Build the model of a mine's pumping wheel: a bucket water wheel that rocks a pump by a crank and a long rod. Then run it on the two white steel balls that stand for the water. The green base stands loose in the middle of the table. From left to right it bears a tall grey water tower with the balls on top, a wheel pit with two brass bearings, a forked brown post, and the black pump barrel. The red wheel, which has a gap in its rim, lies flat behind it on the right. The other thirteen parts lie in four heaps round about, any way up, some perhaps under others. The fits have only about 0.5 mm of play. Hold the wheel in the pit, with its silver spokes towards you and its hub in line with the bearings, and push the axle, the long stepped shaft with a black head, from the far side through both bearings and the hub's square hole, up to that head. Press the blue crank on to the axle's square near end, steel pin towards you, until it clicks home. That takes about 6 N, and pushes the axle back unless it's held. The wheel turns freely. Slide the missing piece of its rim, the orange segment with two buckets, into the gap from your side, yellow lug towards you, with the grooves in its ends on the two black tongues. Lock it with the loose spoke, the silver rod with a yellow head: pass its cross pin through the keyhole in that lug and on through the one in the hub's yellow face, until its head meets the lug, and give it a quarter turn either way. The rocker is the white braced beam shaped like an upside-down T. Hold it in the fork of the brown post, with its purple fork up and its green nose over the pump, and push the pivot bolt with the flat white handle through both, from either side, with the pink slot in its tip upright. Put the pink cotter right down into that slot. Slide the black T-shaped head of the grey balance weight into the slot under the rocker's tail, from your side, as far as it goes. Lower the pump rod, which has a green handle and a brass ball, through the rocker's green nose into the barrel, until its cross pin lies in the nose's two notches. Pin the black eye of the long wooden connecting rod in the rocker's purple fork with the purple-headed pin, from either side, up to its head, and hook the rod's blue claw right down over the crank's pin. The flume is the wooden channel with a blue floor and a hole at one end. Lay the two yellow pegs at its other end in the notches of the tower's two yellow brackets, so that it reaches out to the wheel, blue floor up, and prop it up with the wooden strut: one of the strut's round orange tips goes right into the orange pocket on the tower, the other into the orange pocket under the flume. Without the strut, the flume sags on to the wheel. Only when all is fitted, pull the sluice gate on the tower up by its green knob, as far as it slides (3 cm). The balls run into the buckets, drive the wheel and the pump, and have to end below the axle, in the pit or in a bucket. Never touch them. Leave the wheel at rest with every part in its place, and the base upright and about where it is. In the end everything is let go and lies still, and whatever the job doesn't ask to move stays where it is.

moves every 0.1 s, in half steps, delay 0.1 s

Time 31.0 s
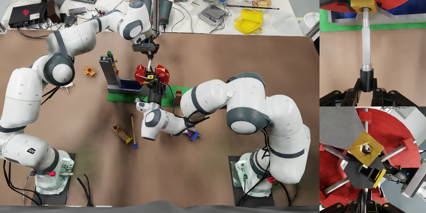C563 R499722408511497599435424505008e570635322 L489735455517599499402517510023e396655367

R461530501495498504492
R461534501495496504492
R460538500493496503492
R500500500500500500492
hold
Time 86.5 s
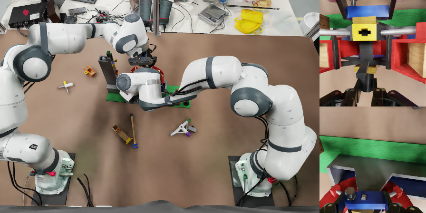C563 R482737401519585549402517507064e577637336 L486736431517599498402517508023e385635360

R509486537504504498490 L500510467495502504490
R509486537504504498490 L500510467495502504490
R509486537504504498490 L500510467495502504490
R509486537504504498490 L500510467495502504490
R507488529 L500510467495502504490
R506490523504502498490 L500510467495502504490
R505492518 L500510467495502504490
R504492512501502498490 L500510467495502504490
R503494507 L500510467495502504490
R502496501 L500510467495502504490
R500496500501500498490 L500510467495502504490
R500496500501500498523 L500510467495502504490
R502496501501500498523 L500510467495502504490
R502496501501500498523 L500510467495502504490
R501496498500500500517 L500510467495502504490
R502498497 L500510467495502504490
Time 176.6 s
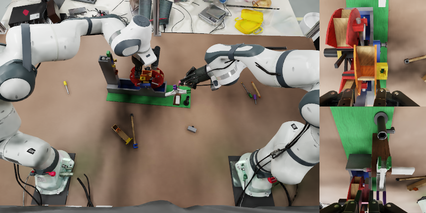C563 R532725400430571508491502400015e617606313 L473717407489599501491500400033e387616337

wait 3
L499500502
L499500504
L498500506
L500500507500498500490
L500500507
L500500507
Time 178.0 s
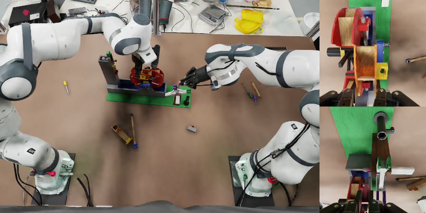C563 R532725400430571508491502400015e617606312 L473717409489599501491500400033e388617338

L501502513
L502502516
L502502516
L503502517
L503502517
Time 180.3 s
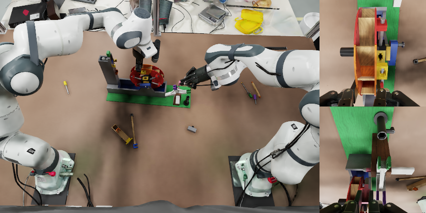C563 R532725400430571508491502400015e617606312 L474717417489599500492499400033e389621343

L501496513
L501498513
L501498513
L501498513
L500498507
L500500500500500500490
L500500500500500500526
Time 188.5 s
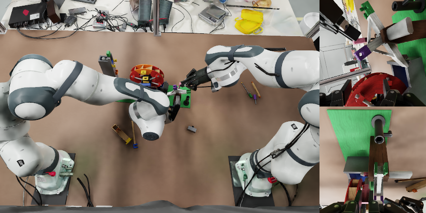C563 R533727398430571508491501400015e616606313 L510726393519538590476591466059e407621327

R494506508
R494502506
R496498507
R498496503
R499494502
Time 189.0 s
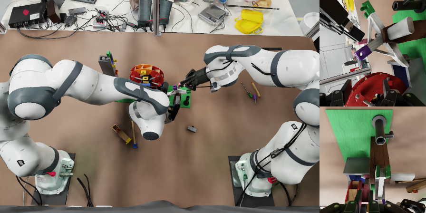C563 R532729399430571507491501400015e614606314 L510725394519538590476591466059e407621327

R502494501
R502494501
R502494501
R502494501
R502492501
R502492501
R502492501
R502492501
R502492501
R502494501
R502496501
R503498499
R503500499
R504504498
R503506492
R502508489
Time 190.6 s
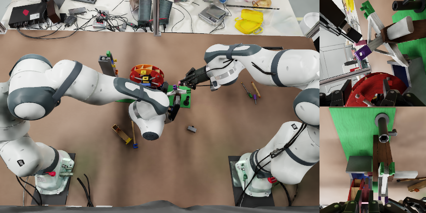C563 R532728401430571508490501400015e614606314 L509725393519538590476591466059e407621327

R501508488
R501510488
R501512488
R501512488
R501514488
R501512488
R501512491
R501512491
R501512491
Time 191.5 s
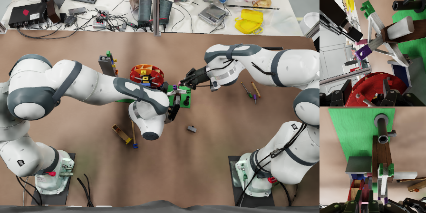C563 R532728400430571508490501400015e614606314 L509725393519538590476591466059e407621327

R500510493
R499508494
R499506494
R499506497
R499506497
R499506497
R499506497
R499506497
R499506497
R501506498
R501504498
R501502498
R502500497
R502498497
R502496497
R502494497
R502494497
R502494497
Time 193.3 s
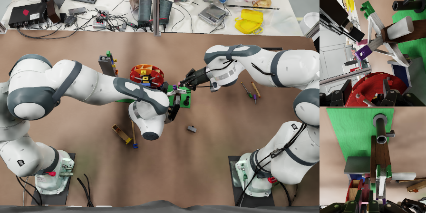C563 R531729399429570507491501400015e614606314 L509725393519538590476591466059e407621327

R504494498
R504494498
R504496498
R502492501
R501494503
R502494501
R499494502
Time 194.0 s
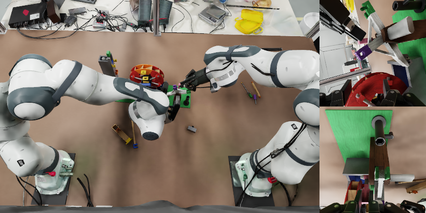C563 R532729399430571507491501400015e614606314 L509725393519538590476591466059e407621327

R499494502
R499494502
R499494502
R499496502
R499498502
R499498502
R499500502
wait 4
R499500504
R499498504
R499498504
R499498504
R499498504
R499498504
R499500504
R499502504
R499504504
R499506504
R499508504
R499510504
R499512504
R499514504
R499516504
R499518504
R499522504
R499524504
R499526504
R501528503500498500490
R502530504
R503530502
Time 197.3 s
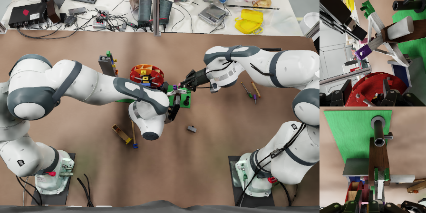C563 R532730399430571507490500401015e613607314 L509725393519538590476591466059e407621327

R503532502501496498490
R504534501
R507536500501496496490
R507538500
R507536500
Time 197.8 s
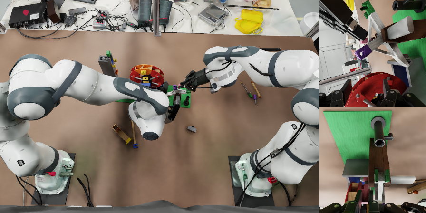C563 R532731399430571507490500400015e613607314 L509725393519538590476591466059e407621327

R507536500
R507534500
R507534500
R507532500
R507532500
R507532500
R507530500
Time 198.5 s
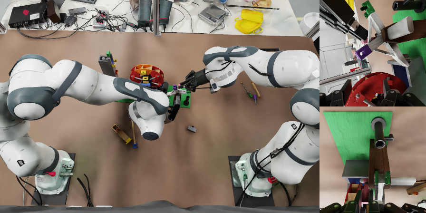C563 R532732399430571507491500400015e612607315 L509725393519538590476591466059e407621327

R507528500
R507524500
R507522500
R507520500
R507520500
R504508501
R502498501500500500490
R502498501500500500514
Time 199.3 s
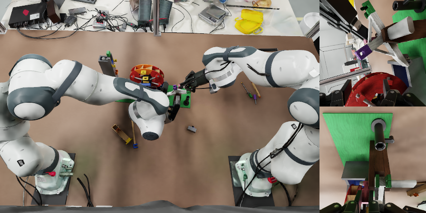C563 R532733399431572506491500400015e611607315 L509725393519538590476591466059e407621327

R502498501500500500506
R502498501500500500506
hold
hold
hold
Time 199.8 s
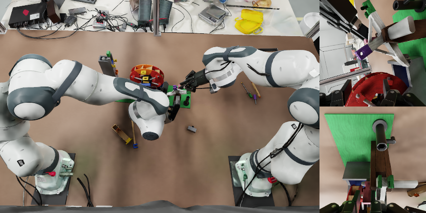C563 R532733399431572507490500400021e611607315 L509725393519538590476591466059e407621327

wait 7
R503492499
R507488500
R513480499
R518472498
R522464495
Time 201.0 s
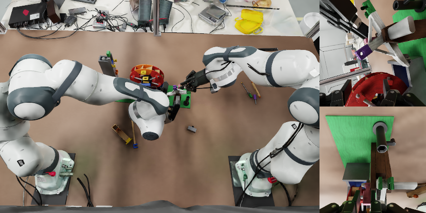C563 R533733399432573506491500400021e612607315 L509725393519538590476591466059e407621327

R526460493
R535454487
R543448485
R560446485504496501500
R575446487511490498500
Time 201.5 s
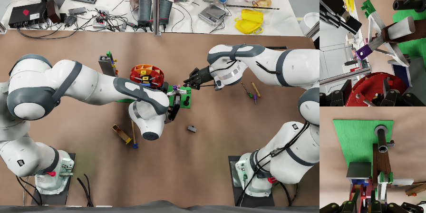C563 R538728400432573506492500400021e618606313 L509725393519538590476591466059e407621327

R590456490519480493500
R598466493523472491500
R570476491518478495500
R569484490519474493500
R572490492521466490500
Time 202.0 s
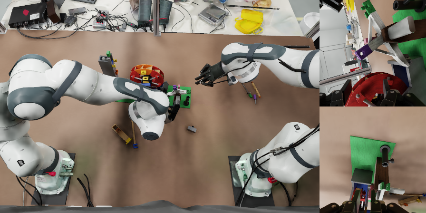C563 R554722401437578505505510401021e630604308 L509725393519538590476591466059e407621327

R555494493517472492500
R563492496519470493500
R572494497523464491500
R555492496518472495500
R563492496518468495519
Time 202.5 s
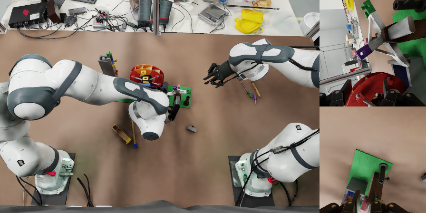C563 R567723402444583502525520405021e634604306 L509725393519538590476591466059e407621327

R570494496520462492519
R554492495516470494519
R560494496518468495506
R566496498519462493500
R552496498515468495500
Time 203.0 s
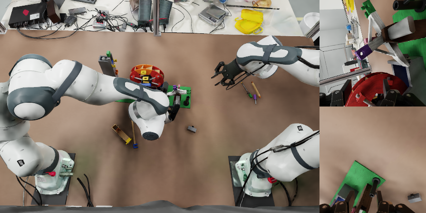C563 R579724402451587500544525414040e637604304 L509725393519538590476591466059e407621327

R560496499515466495500
R565498502516462494500
R549494501514468497500
R556496506515466495500
R564498509516460494500e501500498
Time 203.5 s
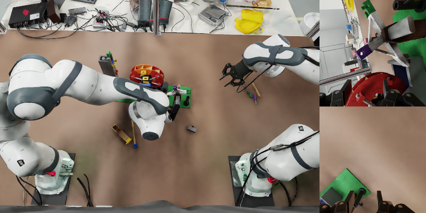C563 R592727402457590498562528427040e639604304 L509725393519538590476591466059e407621327

R549496509512466496500e498500499
R560500511513464494500
R568508514514460490500
R551508514510466492500
R559516515510464492500
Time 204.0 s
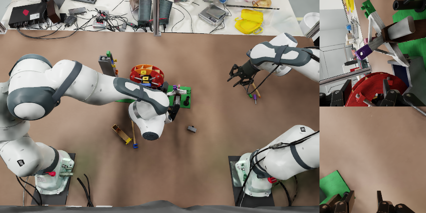C563 R604728402463593497578529444040e640604303 L509725393519538590476591466059e407621327

R571522520509458489500
R561522521509466489500
R569526522508464488500
R574530522509458487500
R561526521505464489500
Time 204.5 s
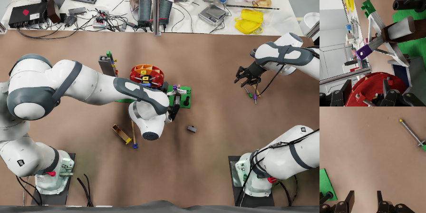C563 R616731403468595495589528464040e639604305 L509725393519538590476591466059e407621327

R569530522506462487500
R576532524506458487500
R562528522505464489500
R571532523503462488500
R578534523504458486500
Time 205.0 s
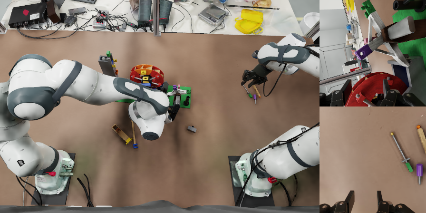C563 R628736404475597493596523485040e636604310 L509725393519538590476591466059e407621327

R567530522503464488500
R573534524503462488500
R577536525503458488500
R567532525503462488500
R564534526503466488500
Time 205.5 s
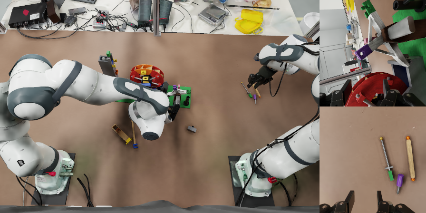C563 R640742405483598490598518508040e632606317 L509725393519538590476591466059e407621327

R556534527502470489500
R551534529504472491500
R542528528504478493500
R526528527505484496500
R512528525504490498500
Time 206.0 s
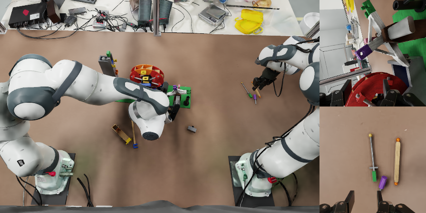C563 R650747405490599487596513523040e628608324 L509725393519538590476591466059e407621327

R504526527506494499500
R501526527506494499500
R501526527506496499500
R501526524506496499500
R502526523507496500500e487514530
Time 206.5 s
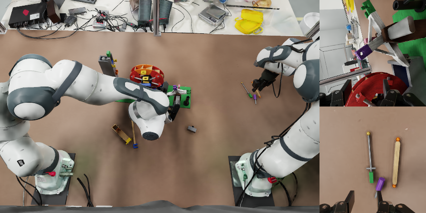C563 R651751405491599486596512526040e626609327 L509725393519538590476591466059e407621327

R502520526507496500500
R502514523506496502500
R500510522506498502500
R500506522506498502500
R499506523506498502500
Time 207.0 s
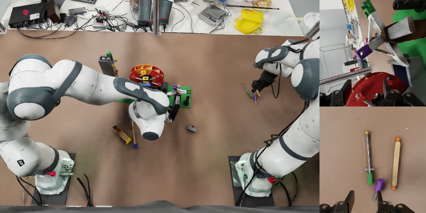C563 R651753405492599486596512526040e625610329 L509725393519538590476591466059e407621327

R499506523506498502500
R500506519
R502506516
R501504510
R501502506
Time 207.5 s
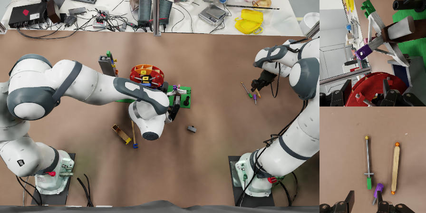C563 R651753407491599489595512527040e624611330 L509725393519538590476591466059e407621327

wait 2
R497496498
R497496498
R497496498
R497496498
R497496498
R497496498
R497496498
R497496498
R497496498
R499496497
R499496497
R499496497
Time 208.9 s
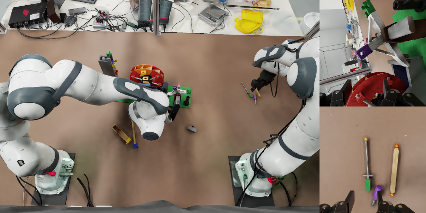C563 R651754408492599489595511528040e624611331 L509725393519538590476591466059e407621327

R498498496
R497498498
R497498498
R502500501487506498500
R507504507474512495500
R514508514463518490500
R528516526456522483500
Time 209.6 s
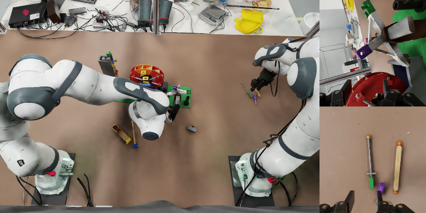C563 R649752407489598484596515524040e623612332 L509725393519538590476591466059e407621327

R542528530452522478500
R550540530450520474500
R544542524461512476500
R539544524464512479500
R533540519466512480500
